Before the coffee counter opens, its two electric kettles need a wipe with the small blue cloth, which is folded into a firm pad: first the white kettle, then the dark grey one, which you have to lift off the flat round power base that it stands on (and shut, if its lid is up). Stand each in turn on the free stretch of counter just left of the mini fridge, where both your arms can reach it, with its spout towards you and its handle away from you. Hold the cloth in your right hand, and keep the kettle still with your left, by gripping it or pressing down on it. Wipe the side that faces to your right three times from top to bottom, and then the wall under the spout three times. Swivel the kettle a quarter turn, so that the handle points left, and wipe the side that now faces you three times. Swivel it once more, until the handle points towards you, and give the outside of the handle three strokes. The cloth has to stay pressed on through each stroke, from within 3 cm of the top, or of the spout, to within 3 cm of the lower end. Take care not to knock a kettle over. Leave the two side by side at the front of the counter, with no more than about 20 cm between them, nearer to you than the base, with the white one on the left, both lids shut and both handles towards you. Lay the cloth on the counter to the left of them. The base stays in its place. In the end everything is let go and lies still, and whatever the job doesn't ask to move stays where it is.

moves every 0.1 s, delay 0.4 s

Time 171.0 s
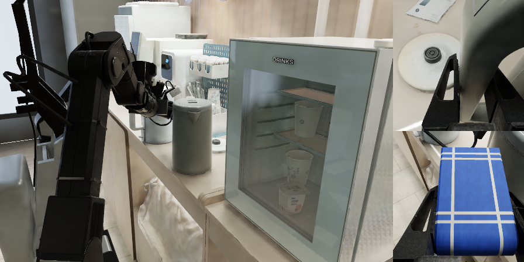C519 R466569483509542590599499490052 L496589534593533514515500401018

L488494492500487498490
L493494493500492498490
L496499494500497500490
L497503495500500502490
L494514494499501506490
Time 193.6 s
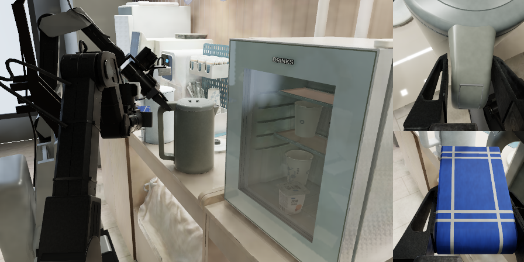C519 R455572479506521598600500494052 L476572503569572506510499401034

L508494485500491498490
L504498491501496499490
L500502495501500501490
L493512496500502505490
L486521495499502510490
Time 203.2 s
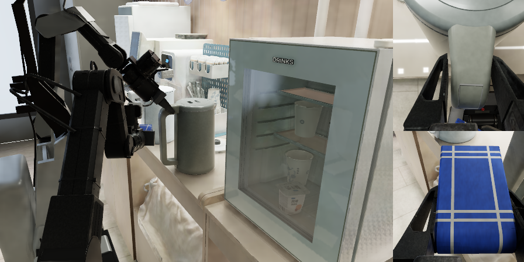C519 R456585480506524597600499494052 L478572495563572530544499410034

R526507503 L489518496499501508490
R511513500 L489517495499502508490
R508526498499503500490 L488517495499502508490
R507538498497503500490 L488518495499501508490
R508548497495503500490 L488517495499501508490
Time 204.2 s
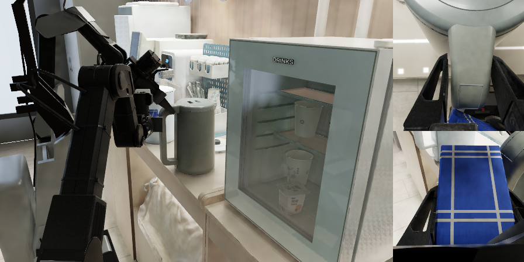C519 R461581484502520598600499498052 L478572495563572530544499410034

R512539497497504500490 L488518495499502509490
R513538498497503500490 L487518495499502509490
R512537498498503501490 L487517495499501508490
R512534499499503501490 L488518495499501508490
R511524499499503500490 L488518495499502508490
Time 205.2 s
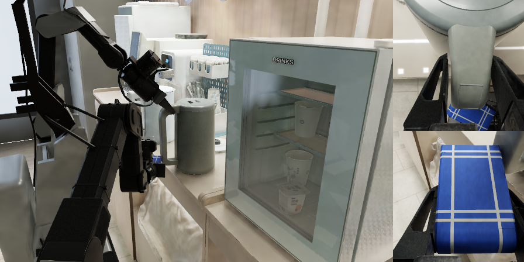C519 R462617482503531595600499497052 L478572495563572530544499410034

R499495500 L488517495499502508490
R503497500 L488517495499501508490
R503497500 L488518495499501508490
R503497500 L488517495499502508490
R503497500 L488517495499502508490
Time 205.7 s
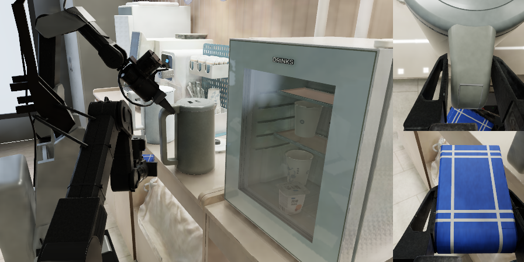C519 R457615481505531595600499495052 L478572495563572530544499410034

R503496500 L488517495499502508490
R502496500 L488517495499501508490
R501498500 L488517495499501508490
R501497500 L488518496499502508490
R501497500 L488517496499502508490
R501498500 L488517495499501508490
R501497501 L488517495499501508490
R501497501 L488518495499502508490
R501498500 L488518495499502509490
R501498500 L488517495499502508490
R501497500 L488517496499501508490
R501497501 L488517496499501508490
R501497501 L488518495499502508490
R501497500 L488517495499502508490
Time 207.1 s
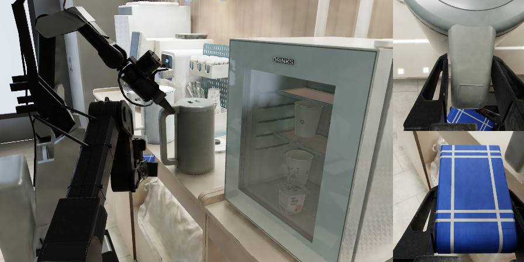C519 R457615481505531595600499495052 L478572495563572530544499410034

R501498500 L488517496499501508490
R501497501 L488517496499501508490
R501497501 L488517495499502508490
R501498500 L488517495499502508490
R501497499499499501490 L495507497500501504490
R500495497497498501490 L502497498500501499490
R500492493493495501490 L498496507501499499490
R499492490490492501490 L493495516503497499490
R502491487490492502490 L486496525502496500490
R503490484489491502490 L481496534502495500490
R508489480489490502490 L480496537502494499490
R514485479491489503490 L480496537502493499490
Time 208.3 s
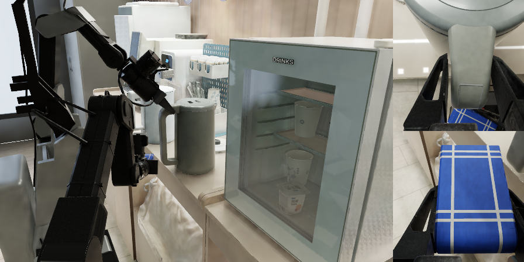C519 R456613479500536593600500500052 L478572495563572530544499410034

R525478483496490503490 L481495536501494499490
R533472486500492504490 L481495536501494499490
R536460490505493503490 L481495536502494498490
R535450493508494501490 L482494536502494498490
R533443488510493500490 L485494529502495498490
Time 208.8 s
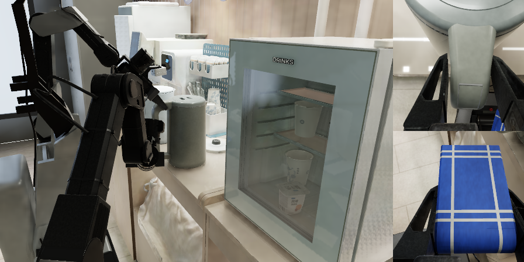C519 R459607471481550584598505519052 L470572508561572533547500412034

R531440482510492499490 L489494523502495498490
R526452482508495499490 L495497509500498499490
R519464485506497500490 L499501500499500500490
R509484491 L500500498499500499521
R503496496 L500500499499500499521
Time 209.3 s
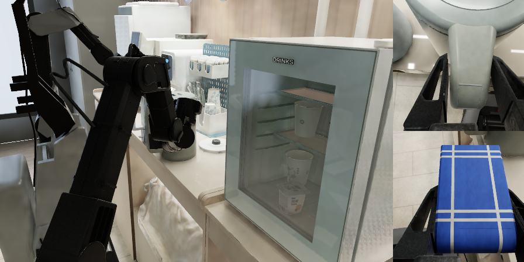C519 R474587465466541584593505535052 L462572522559572536552501415034

L500499499500500500517
hold
hold
hold
hold
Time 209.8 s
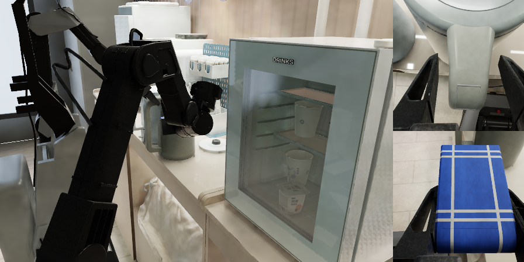C519 R481575461463535586592501539052 L461572523559572536552500415052

hold
hold
hold
hold
L498492499501500498500
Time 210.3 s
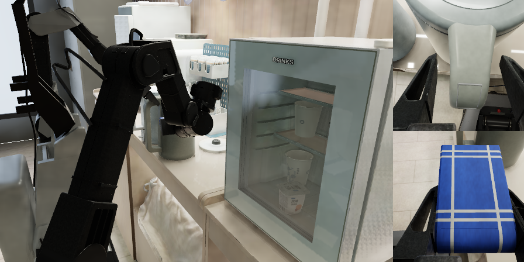C519 R481575460463536586592502539052 L461572523559572536552500415053

L497483498502500496500
L496472496503503494500
L495467494504506494500
L498472491503514498500
L502479489502520502500
L506487486502522503500
L508491482501523504500
L510496477500524505522
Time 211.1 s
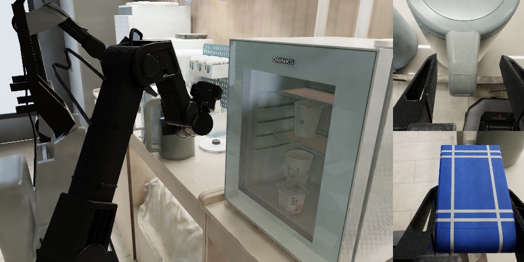C519 R481575460463536586592502539052 L460562520566567534545501411053

L512498475500525504522
L513501472500526504512
L513503470499527505500
L514505468499528505500
L514506468499528504500
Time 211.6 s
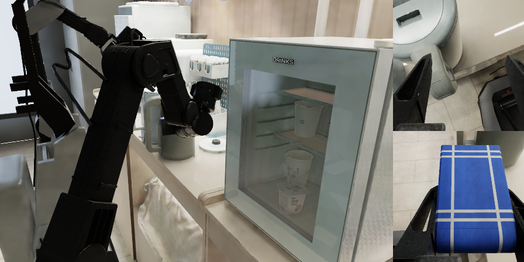C519 R481575460463536586592502539052 L463556510571571507504506400068

L513507467499529504500
L512508467499529504500
L512510467499528503500
L511511466499528503500
L510513467499529503500
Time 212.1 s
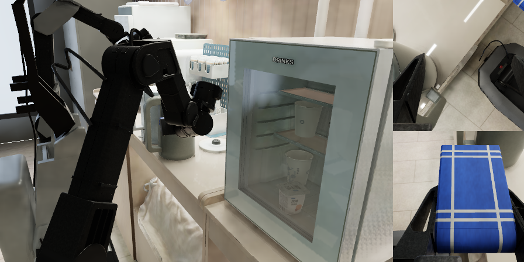C519 R481575460463536586592502539052 L469557494560575473455505411075

L510516468498529503500
L508515477498521502500
L506513485499513502500
L503506493499506501500
L502502497
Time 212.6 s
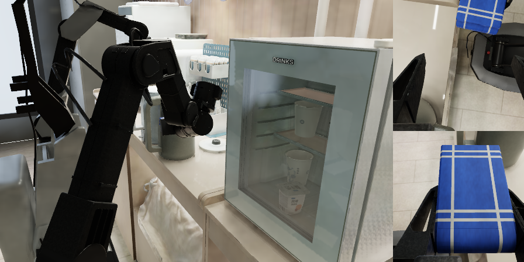C519 R481575460463536586592502539052 L473562478536577447416502446075

hold
hold
hold
L502507494499500502500
L504513488499499503500
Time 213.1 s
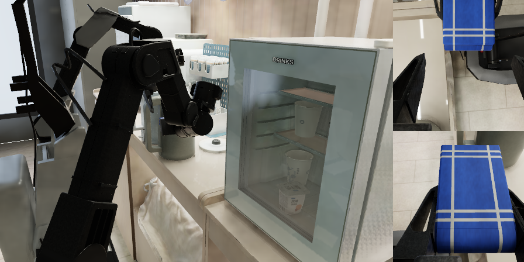C519 R481575460463536586592502539052 L475565472525577441408500461075

L504518485
L504519485
L503514489
L501511493
L500506497
L500503499
L500501500500500501460
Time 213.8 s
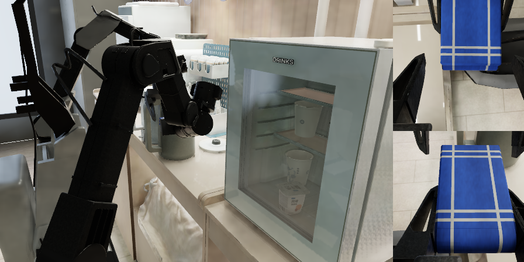C519 R481575460463536586592502539052 L478571467524576440408498460075

L500501500500500501460
L501501500500500500460
L500501500500499500460
L500501500501499500460
L500500500500500500460
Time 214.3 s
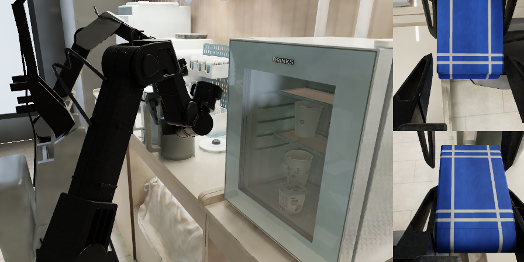C519 R480575460463536586592502539052 L478573466524576440408497460056

hold
hold
R500499501500500500521
R500500501500500500521
R500500500500500500517
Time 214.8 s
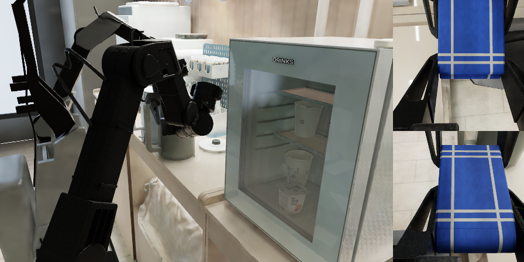C519 R480575460462536585592502540052 L478573466524576440408497460051

hold
hold
hold
hold
hold
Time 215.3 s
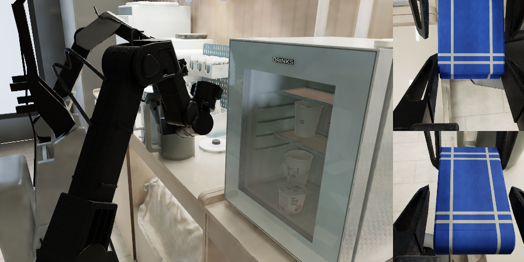C519 R481575461462535586592502540071 L478573466524577440408497460051

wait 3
R505499489
R510497477
R515495464500504500500 L499496503
R516494457500508500500 L497492507
R508493458500513499500 L496484516501497499490
R502491463501516498500 L495478524501495498490
R495491464502517499500 L495470544502487494490
R494492462502518499500 L495468561504480491490
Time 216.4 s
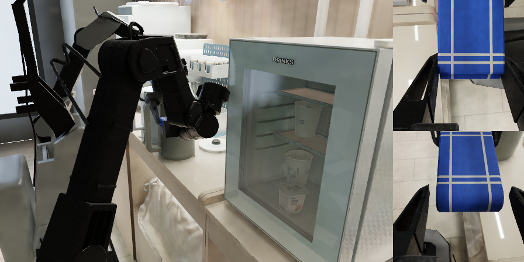C519 R484574451465536586593502537071 L477573466523577440408497461051

R492494459503518499500 L494473572505477489490
R490493458504518498500 L495479573504478489490
R491496466503514499500 L494486572504479492490
R492496474503509499500 L495490572504479492490
R496498487502505499500 L494492569504481492490
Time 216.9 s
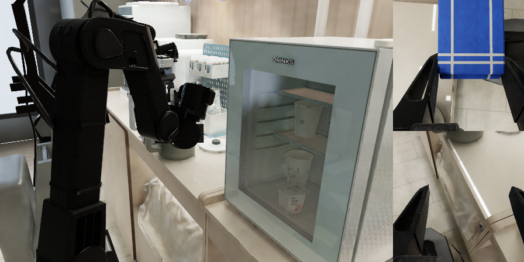C519 R486570432493535593600501507071 L475561485540576449417506444051

R498498496 L493492567504482493490
R499497501 L492493566503482494490
R500497501 L492494568504482493490
R500498501 L488496570504482494490
R500498501 L485497571503482494490
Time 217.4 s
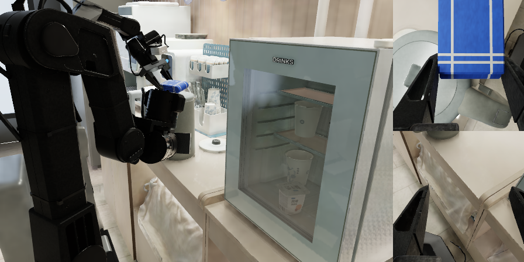C519 R484569419511532594599500488071 L472555519564571472443521421051

R500498501 L481498572503481494490
R500498501 L477499573503481494490
R501498501 L472500571503482494490
R500498501 L468501570503482495490
R500497501 L463506566501481496490
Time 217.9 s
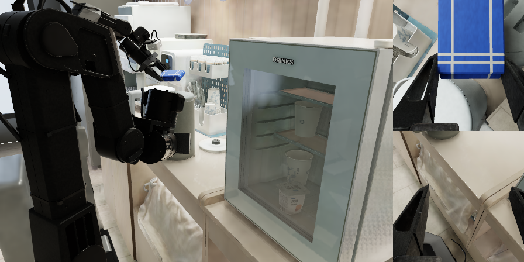C519 R484569419511532594599500488071 L466553552576565498472531409051

R501497501 L459510564500482496490
R500498501 L458521556498483498490
L458530550496484499490
L464545536492488501490
R500498501 L469558527489490503490
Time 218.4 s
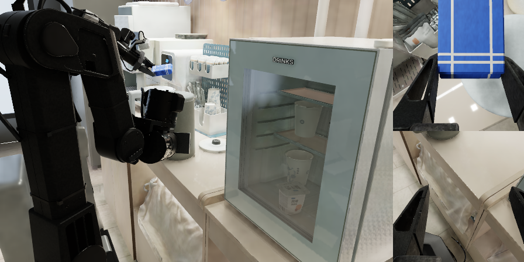C519 R484569419511532594599499488071 L452554585578558524503535406051

R500498501 L477568515487492505490
R500498501 L482574506486494505490
L488575498485496505490
L490576495485497505490
L493574493486497505490
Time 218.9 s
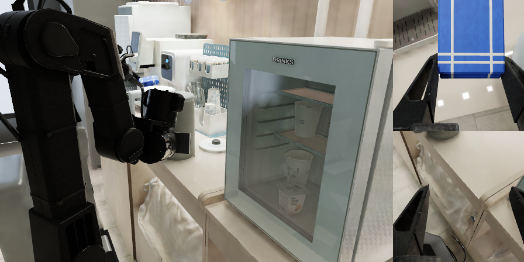C519 R484569419511532594599499488071 L434573605571562535524525406051

L493573493486496505490
L496554496492498503490
L498536499
L499518502
L498511501
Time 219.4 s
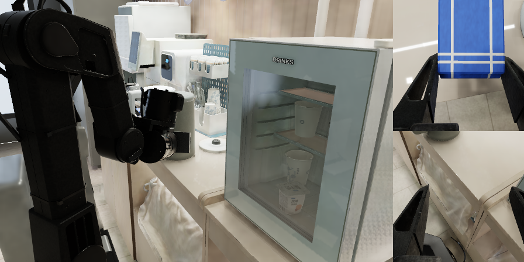C519 R484569419511531594599499488071 L430609604563574522529504404051

L498508500
L498505500
L498502501500500500521
L498501501500499500521
L498501500500499500517
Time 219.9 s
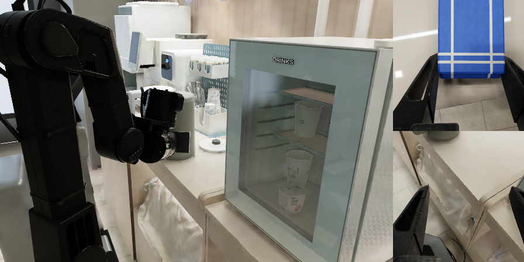C519 R484568419511531594599499488071 L429623603562576519530500405051

hold
hold
hold
hold
hold
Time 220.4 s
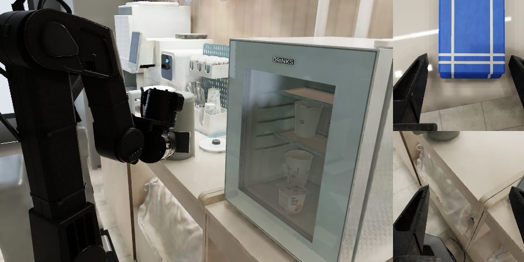C519 R484568419511531594599499488071 L429624603562576519530500405070

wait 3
L498492500
L496484499
L490466499
L486453498
L481440497
L479433497
L483445497
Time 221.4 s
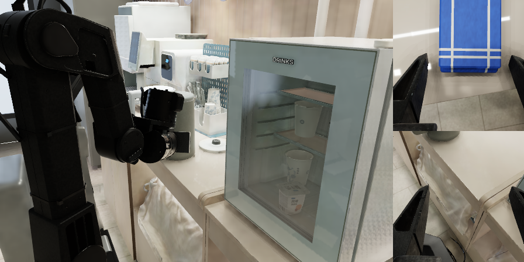C519 R484568419511531594599499488071 L427621602561577519531499405070

L488460499
L495482498
L499495499
hold
hold
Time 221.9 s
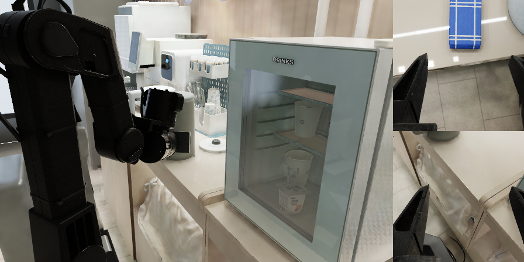C519 R484568419511531594599499488071 L419595600561577520531500405070

hold
hold
hold
hold
hold
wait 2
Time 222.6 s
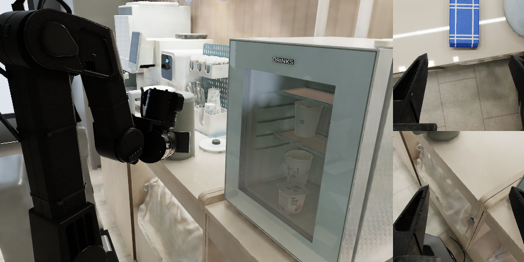C519 R484568419511531594599499488071 L418592600561577520531500405070

hold
hold
hold
hold
hold
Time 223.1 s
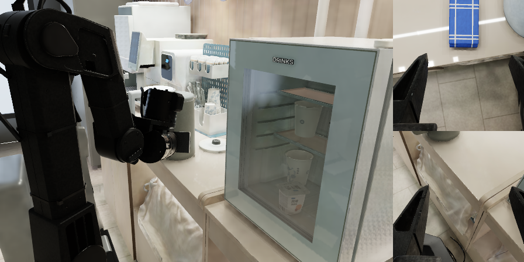C519 R484568419511531594599499488071 L418592600561577520531500405070

done
